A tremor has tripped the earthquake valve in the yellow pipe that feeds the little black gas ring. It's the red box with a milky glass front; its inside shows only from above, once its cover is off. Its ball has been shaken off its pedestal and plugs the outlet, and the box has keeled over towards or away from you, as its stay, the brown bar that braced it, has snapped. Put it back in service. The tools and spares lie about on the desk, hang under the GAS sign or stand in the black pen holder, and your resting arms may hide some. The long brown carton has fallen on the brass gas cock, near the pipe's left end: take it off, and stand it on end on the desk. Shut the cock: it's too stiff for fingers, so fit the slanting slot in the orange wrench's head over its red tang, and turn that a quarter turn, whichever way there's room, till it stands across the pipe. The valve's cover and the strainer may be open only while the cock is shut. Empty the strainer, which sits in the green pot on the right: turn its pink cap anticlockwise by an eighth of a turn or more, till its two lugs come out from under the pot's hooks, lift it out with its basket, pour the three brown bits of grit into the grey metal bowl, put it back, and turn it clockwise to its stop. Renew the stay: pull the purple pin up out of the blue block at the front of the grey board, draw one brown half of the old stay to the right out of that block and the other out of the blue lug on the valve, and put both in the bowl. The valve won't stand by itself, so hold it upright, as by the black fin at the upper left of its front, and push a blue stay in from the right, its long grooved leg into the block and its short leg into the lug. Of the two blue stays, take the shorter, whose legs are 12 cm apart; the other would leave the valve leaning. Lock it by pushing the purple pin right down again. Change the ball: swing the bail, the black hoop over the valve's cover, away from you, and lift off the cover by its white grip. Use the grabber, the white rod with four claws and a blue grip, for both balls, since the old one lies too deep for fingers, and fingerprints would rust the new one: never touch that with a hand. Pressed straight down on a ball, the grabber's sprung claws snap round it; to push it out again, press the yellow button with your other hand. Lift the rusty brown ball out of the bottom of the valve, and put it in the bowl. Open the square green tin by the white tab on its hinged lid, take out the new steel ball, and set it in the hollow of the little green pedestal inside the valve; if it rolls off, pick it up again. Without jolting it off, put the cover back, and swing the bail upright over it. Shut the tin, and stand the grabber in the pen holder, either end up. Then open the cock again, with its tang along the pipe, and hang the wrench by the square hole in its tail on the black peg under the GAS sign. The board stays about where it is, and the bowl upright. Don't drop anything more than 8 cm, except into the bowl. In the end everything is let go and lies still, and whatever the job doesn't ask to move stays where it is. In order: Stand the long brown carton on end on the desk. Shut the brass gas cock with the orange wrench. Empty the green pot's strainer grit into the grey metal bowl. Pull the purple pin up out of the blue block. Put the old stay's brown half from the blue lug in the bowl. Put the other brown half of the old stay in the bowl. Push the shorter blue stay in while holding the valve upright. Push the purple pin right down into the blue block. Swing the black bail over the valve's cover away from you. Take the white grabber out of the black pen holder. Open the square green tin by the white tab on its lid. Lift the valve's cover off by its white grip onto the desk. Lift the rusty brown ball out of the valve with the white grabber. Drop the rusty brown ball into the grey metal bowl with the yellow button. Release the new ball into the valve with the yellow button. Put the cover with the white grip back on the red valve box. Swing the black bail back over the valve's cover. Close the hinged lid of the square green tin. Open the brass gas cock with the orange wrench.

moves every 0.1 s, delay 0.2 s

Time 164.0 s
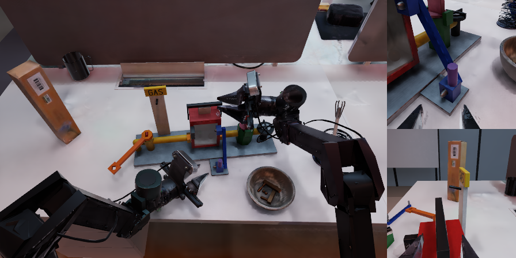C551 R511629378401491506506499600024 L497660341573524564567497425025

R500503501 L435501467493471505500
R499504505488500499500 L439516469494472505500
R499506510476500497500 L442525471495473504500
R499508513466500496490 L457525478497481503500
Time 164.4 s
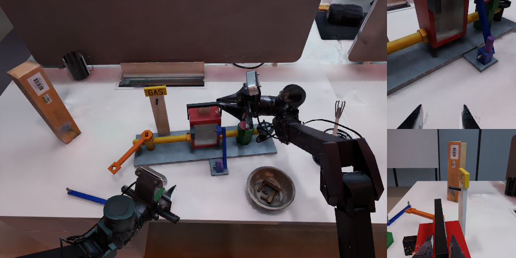C551 R511629378401491506506500600012 L474657328546534582587498451025

R498510513463500496490 L471519485499487501500
R499511512462500496504 L487507494500493500500
R499512512462500496500 L495498501501496499500
R499514510462499496490 L499494503502498499500
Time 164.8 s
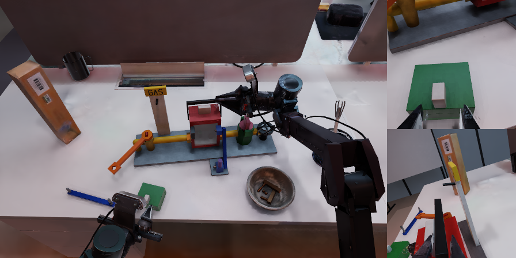C551 R510630383400497509507539592012 L458668319526542587596501471025

R499515508462499496490 L500493503503498499500
R499515507463499496504 L500494503502498499500
R500515506463499496500 L500494504502498499500
R500512504471499497490 L500495503
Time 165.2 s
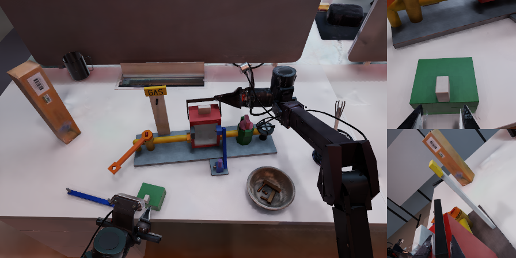C551 R510633387401503509509570571012 L458667319525541587596501472025

R500509502479499498490 L500495502
R500506500488499499490 L500497501
R500503498494499500490
R500502498496499500519
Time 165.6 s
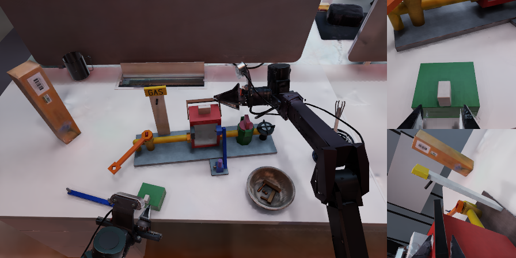C551 R510636390401509508511588545012 L458666320525540588596500473025

R500502498497499500519
R500502498498498500514
hold
R500501498
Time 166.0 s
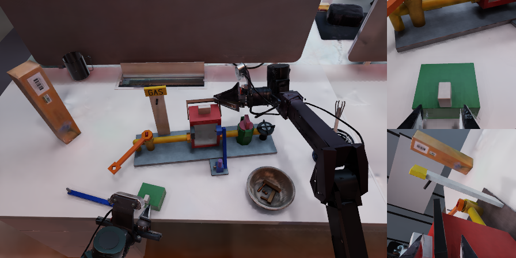C551 R510637390401509508512590542030 L458666320525540588596500473025

hold
hold
R513493504501502500500
R525486509502505500500
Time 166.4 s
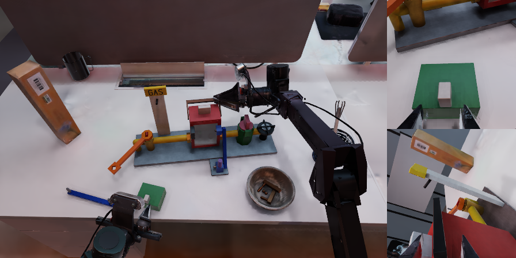C551 R510637389401509506511590542030 L458666320525540588596500473025

R544475509504521499500
R556464505507536498500
R564474499515538491500
R568496492517534484500
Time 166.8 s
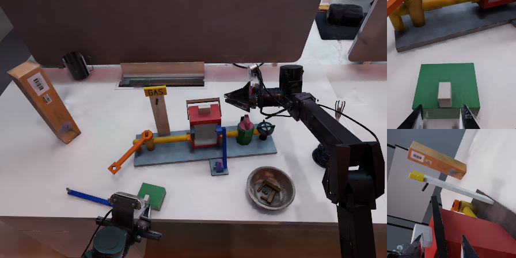C551 R524633390405512529523590538030 L458666320525540588596500473025

R571518488513530478505
R573522488511528475505
R573517486510526472500
R574516485507524470500
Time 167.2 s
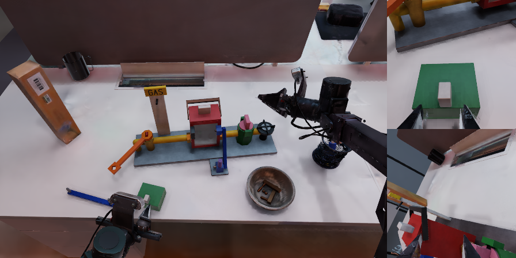C551 R547634384425524562554576537033 L458666320525540588596500473025

R574518484503522468500
R574519483500521467500
R573518481497519466500
R573517480495518466500
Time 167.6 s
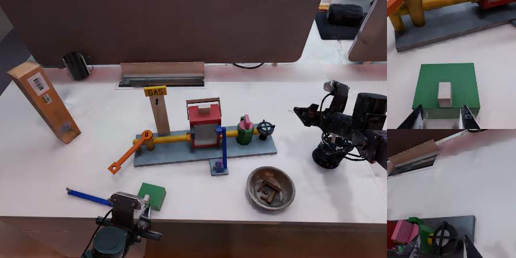C551 R578640375464544582589542517035 L458666320525540588596500473025

R559513484494513474500
R544509489495509481500
R522504494497505490500
R509499498499503495500
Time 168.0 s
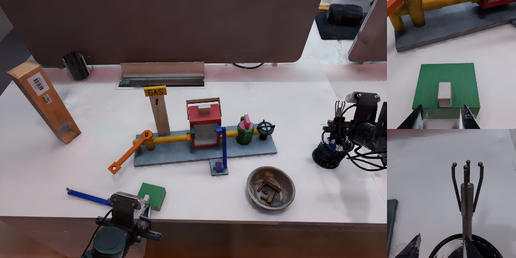C551 R598645369493556582599513500035 L458666320525540588596500473025

R503497500
R502497500
R502497501
R502497500
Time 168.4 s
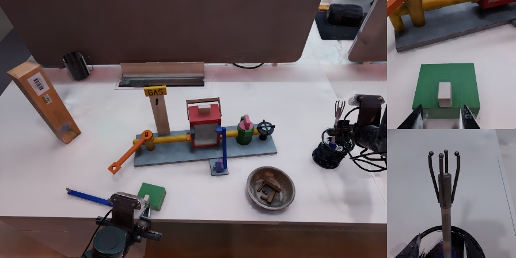C551 R602646368498559581600507497035 L458666320525540588596500473025

R501497500
R501498501
hold
hold
